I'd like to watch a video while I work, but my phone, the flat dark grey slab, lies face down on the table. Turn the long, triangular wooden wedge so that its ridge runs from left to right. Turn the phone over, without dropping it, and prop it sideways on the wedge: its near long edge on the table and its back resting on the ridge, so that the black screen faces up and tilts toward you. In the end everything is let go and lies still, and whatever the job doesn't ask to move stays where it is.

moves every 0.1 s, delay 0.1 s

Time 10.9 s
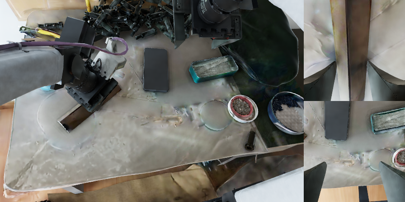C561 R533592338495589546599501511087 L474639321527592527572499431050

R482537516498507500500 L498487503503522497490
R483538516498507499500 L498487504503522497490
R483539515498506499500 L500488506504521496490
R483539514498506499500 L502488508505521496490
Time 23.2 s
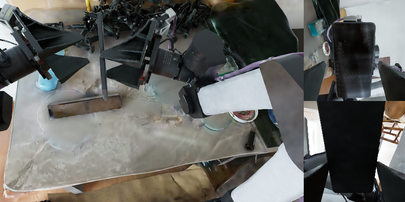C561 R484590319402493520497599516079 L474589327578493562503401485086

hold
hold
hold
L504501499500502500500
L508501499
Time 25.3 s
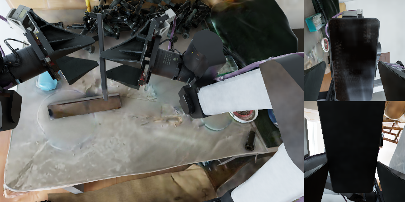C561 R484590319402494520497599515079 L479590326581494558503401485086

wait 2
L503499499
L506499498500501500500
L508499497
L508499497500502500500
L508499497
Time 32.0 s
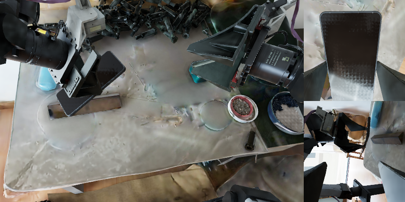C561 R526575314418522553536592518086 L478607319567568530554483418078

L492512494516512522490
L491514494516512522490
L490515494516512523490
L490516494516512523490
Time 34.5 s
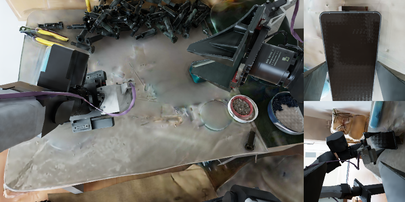C561 R526575314418522552536592518086 L474633316533583546521541411078

L499504497
L499502498
hold
hold
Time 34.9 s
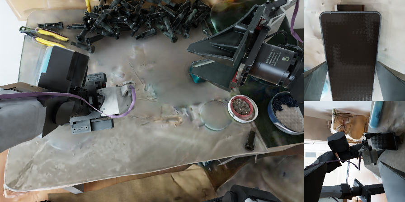C561 R526575314418522552536592518086 L474634315533583544520540410078

hold
L500500500500500500514
L500500500501500500509
L500500500501500500508
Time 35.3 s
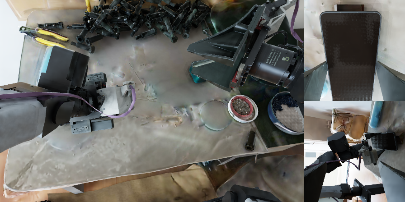C561 R526575314418522552536592518086 L474634315533583544520540410082

hold
hold
hold
L500497501
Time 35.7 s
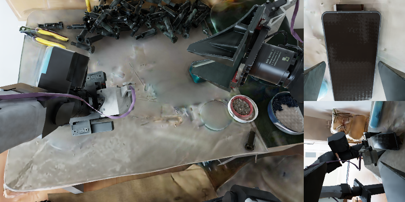C561 R526575314418522552536592518086 L474634315533583544520540411086

L499494502
L499491503
L499489503
L500484506
L501480508
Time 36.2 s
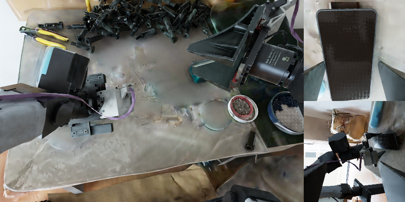C561 R526575314418522552536592518086 L473635313532585542519538410086

L501474509503500499500
L502467511505500498500
L502452510506500498500
L502439508506499498500
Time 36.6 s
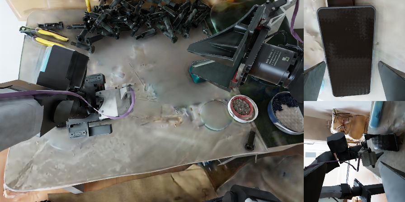C561 R526575314418522552536592518086 L472633311531587539519535408086

L502430504507499497500
L502428501509499497500
L502447502508499497500
L503466507507499498500
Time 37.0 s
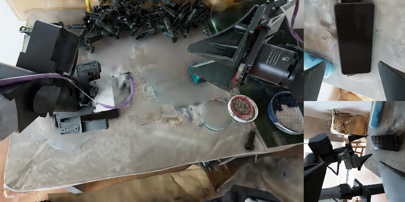C561 R526575314418522552536592518086 L472616309532586541519536409086

L503481507504500499500
L503486506
L503485507503500499500
L503485508503499498500
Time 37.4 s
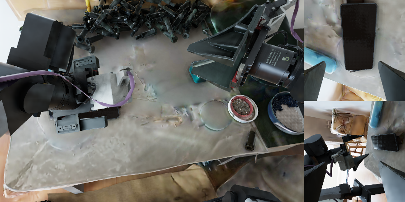C561 R526575314418522552536592518086 L472613309532585542519538409086

L503488506503499499500
L502493503
L501497501
L500497500
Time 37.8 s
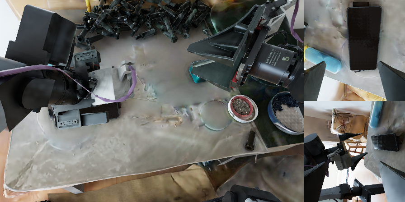C561 R526575314418522552536592518086 L473611310532584544519540410086

hold
hold
L500498500
hold
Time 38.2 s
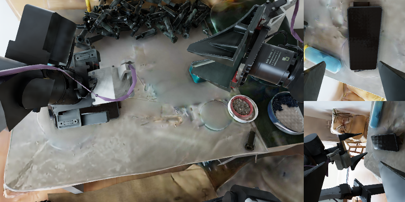C561 R526575314418522552536592518086 L473610310532584545520540411086

hold
hold
hold
hold
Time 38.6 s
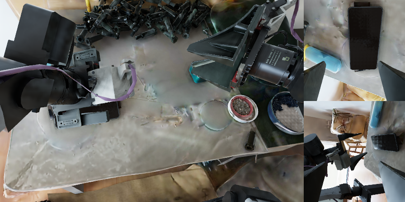C561 R526575314418522552536592518086 L473610310532583545520540411086

hold
hold
hold
hold
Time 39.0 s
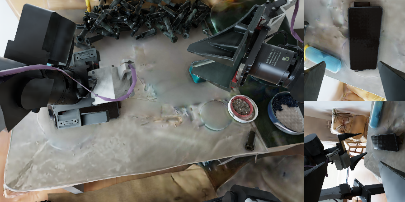C561 R526575314418522552536592518086 L473610310532583545520540411086

hold
hold
hold
hold
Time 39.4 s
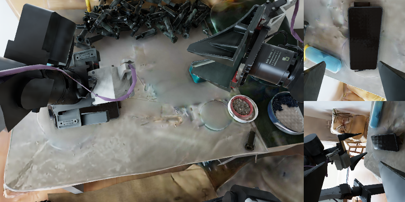C561 R526575314418522552536592518086 L473610310532583545520540411086

done
